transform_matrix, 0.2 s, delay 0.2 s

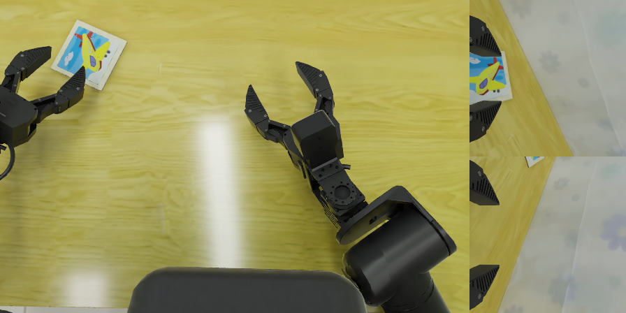R 411 -57 117, 83 38 -41, 45 -89 9, 80. L 444 304 92, 78 -35 -52, -49 -86 -15, 61. Camera 152 -7 857, 17 2 -99, 1 -100 -2
right matrix: 0.334 0.446 0.831 0.411 0.256 -0.891 0.375 -0.057 0.907 0.087 -0.411 0.117; gripper: 0.080
left matrix: 0.396 -0.486 0.780 0.444 -0.366 -0.862 -0.351 0.304 0.842 -0.147 -0.519 0.092; gripper: 0.061

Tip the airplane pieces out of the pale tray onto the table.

right matrix: 0.300 0.549 0.780 0.423 0.358 -0.823 0.441 -0.005 0.884 0.147 -0.443 0.114; gripper: 0.070
left matrix: 0.365 -0.568 0.738 0.459 -0.472 -0.796 -0.379 0.318 0.803 -0.210 -0.558 0.088; gripper: 0.050
